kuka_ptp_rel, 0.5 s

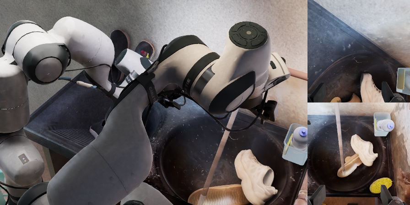R joints -21 -62 -3 -138 7 99 -23, 289 -341 411, 42 1 -91, 0 -100 -1, 89. L joints -20 10 -8 -126 -87 164 30, 586 -59 110, 45 -57 -69, 20 -69 70, 89. Camera -465 -487 1085, 66 37 -65, 49 -87 0

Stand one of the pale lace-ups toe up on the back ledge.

R: GRIP(89.1)
L: PTP_REL {A1 -4.00, A2 14.51, A3 -3.28, A4 10.78, A5 -16.36, A6 -2.13, A7 4.60}
